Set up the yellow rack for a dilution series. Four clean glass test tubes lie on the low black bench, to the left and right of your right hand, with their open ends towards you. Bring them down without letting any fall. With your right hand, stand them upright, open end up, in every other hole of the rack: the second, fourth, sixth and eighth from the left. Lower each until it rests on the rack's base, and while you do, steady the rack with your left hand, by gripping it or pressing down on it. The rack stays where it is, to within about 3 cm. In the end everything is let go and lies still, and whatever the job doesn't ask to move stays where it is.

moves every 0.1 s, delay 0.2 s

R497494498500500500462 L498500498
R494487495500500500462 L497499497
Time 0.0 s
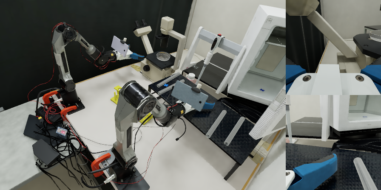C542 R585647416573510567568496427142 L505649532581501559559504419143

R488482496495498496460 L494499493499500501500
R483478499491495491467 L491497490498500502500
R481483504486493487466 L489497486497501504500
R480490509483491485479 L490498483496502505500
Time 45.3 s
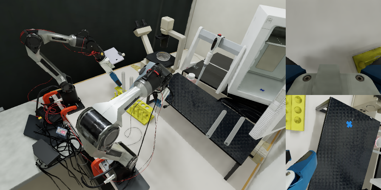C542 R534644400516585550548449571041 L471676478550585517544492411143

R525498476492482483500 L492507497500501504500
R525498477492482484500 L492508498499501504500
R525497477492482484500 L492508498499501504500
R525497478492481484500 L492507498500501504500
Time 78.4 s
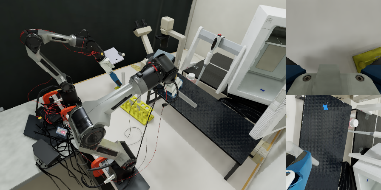C542 R541622396530576558555436554017 L471676478550585517544492411143

R478490510510517516490 L494505498500501503500
R480493510509517517490 L493506498500501503500
R482494511509517517490 L493506498500501503500
R484497512508516517490 L493506498500501503500
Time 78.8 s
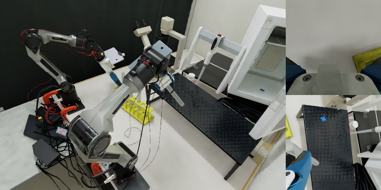C542 R531619400527574562575444535017 L471676478550585517544492411143

R484500512508516518490 L494506498
R486504514507516518490 L493507498
R487507516507516518490 L492507497
R489512520506516519490 L492507497
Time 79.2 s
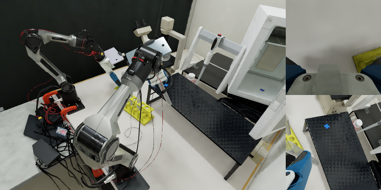C542 R524617403522573564590459516017 L471676478550585517544492411143

R491517523506516519490 L492507497500501503500
R493522525505515518490 L493507497500501503500
R495523524504514516490 L493507497500501503500
R497522521502511513490 L492507497500501503500
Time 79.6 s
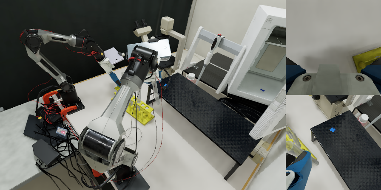C542 R518619408518572567597478497017 L471676478550585517544492411143

R499520517502508510490 L492507497500501503500
R501518514501506507490 L493507497500501503500
R501516512501505505490 L493507497500501503500
R501515511501504504490 L493507497500501503500
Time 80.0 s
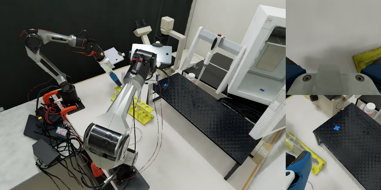C542 R516625413516573567599493484017 L471676478550585517544492411143

R500514511501503504490 L493507497500501503500
R501514510500503503490 L493507497500501503500
R501513510500503504490 L493507497500501503500
R501513509500503504490 L493507497500501503500
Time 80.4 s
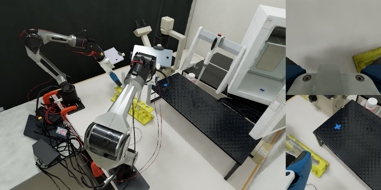C542 R516628415515572567598498480017 L471676478550585517544492411143

R502511507 L493507497500501503500
R502509506 L493507497500501503500
R502507506 L493507497500501503500
R502507506 L493507497500501503500
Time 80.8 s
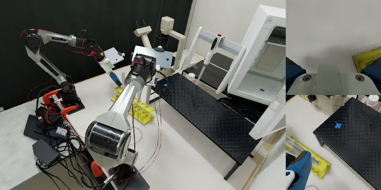C542 R515630416515573567598501478017 L471676478550585517544492411143

R501506504 L493507497500501503500
R501504502 L493507497500501503500
L493507497500501503500
L493507497500501503500
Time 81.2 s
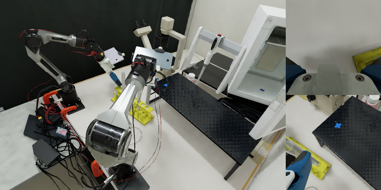C542 R516632417514573567597502477017 L471676478550585517544492411143

L493507497500501503500
L493507497500501503500
L492507497500501503500
L493507497500501503500
L493507497500501503500
R500501499 L493507497500501503500
R500502497 L493507497500501503500
R500505496 L493507497500501503500
R501506496 L493507497500501503500
R501505497 L493507497500501503500
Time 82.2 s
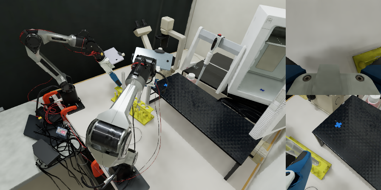C542 R516633417514573566597502477017 L471676478550585518544492411143

R501502498 L493507497500501503500
R501502499 L493507497500501503500
R501504498 L493507497500501503500
R501505498 L493507497499501503500
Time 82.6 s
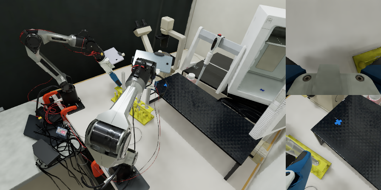C542 R516636417514574566597502478017 L471676478550585518544492411143

R500505499 L493507497499501503500
R500509499 L493507497500502503500
R500513499 L493507497500502503500
R500518499 L493507497500501503500
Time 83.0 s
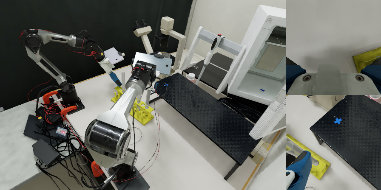C542 R516639417514574566598502478017 L471676478550585518544492411143

R501519499 L493507498500501503500
R501512499 L493508497499501503500
R501509499502501499490 L493507497500501503500
R501507500 L492507497500501503500
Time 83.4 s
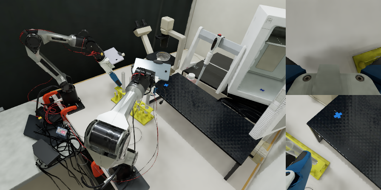C542 R516646417514574566597502478017 L471676478550585518544492411143

R501507500 L493507497500501503500
R501504500 L493507497500501503500
R501503500 L493507497500501503500
R501502500 L493507497500501503500
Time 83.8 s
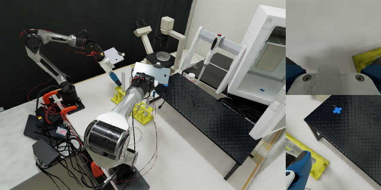C542 R516650416514574566597502477017 L471676478550585518544492411143

R501503500 L493507497499501503500
R501504500 L493507497500501503500
R501505500 L493507498500501503500
R501505499 L493507497499501503500
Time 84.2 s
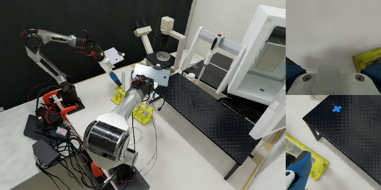C542 R516652416515573567597502477017 L471676478550585518544492411143

R500505498 L493507497500502503500
R500505498 L492507497500502503500
R500505498 L493507497500502503500
R500505498 L493507497500502503500
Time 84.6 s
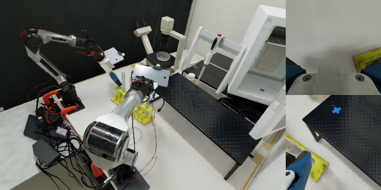C542 R516652417515572568597501477017 L471676478550585518544492411143

R500505498 L492507497500502503500
R500505498 L493507497500502503500
R500504498 L493508497500502503500
R499504498 L492507497500501503500
R499504498 L492507497500501503500
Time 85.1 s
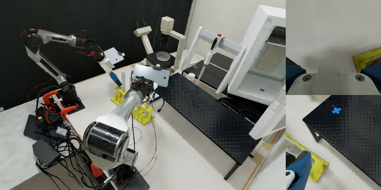C542 R516652417515572568597501477017 L471676478551584518544492411143

R499504498 L493507497499501503500
R499504498 L493507497500502503500
R499504498 L492507497500502503500
R499504498 L492507497500502503500
R499504498 L493507497500502503500
R499504498 L492507497500502503500
R499503498 L492507497500502503500
R499503498499500500525 L492507497500502503500
R499504498499500500525 L492508497500501503500
R499503498499500500519 L492507497500501503500
R501495501 L493507497499501503500
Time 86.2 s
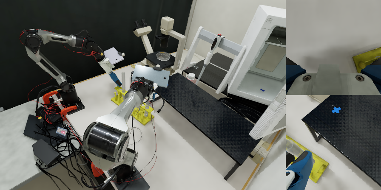C542 R516654416515573567597502476038 L471676478551584518544492411143

R502491503 L493507497499501503500
R501492503 L492508498500501503500
R501493502 L493507497500501503500
R500492499 L495504499500501502500
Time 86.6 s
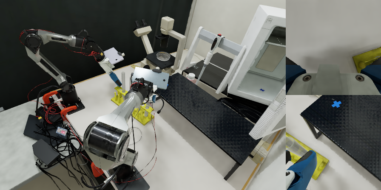C542 R516655416515573566597502476041 L471676478551584518544492411143

R499490495 L498500500500500500500
R498481491 L501496501501500499500
R498474488503500499500 L504492503501500497500
R497467487504500498500 L504486503502499495500
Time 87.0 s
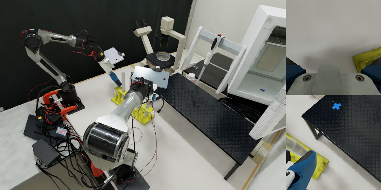C542 R516653415515573567597502476041 L471676478551584518544492411143

R496464487505500498500 L503480504503499493500
R496463486505500498500 L503471504504499490500
R496464485505500498500 L505459506506498486500
R496476489504500499500 L510461508505498486500
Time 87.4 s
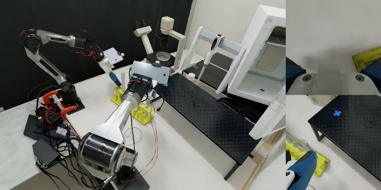C542 R515643412516570570597501477041 L470676478551584518544493410143

R498488494 L517463510504496486500
R499496497 L521466510503496486500
R499498499 L521467510503496486500
R499498499 L521467510502495486500
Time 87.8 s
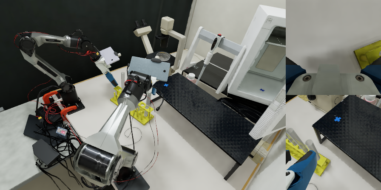C542 R514635409517567572597500476041 L466675477551584518541495409143

R499497499 L522467510502495486500
R499498500 L520471509502496488500
L516478507501497491500
L509487503500498495500
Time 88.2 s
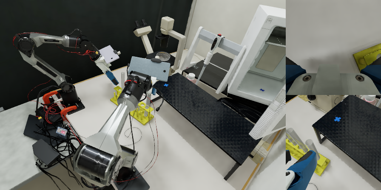C542 R514635409517567572597500477041 L468671478555581520542494409143

L504495500
hold
hold
hold
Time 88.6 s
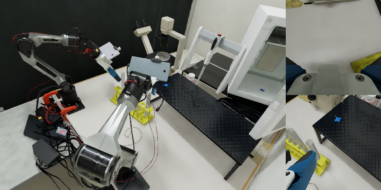C542 R513635409517567572597500477041 L471667480559577522544492410143

hold
hold
hold
hold
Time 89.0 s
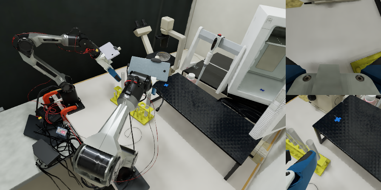C542 R513635409517567572597500477041 L471667479559577522544492411143

hold
hold
hold
hold
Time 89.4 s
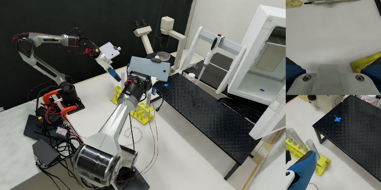C542 R513635409517567572597500477041 L471667479559577522544492411143

hold
hold
hold
hold
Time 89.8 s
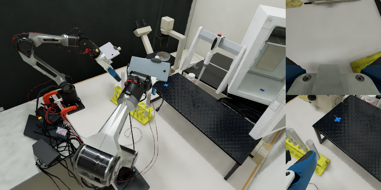C542 R513635409517567572597500477041 L471667479559577522544492411143

done
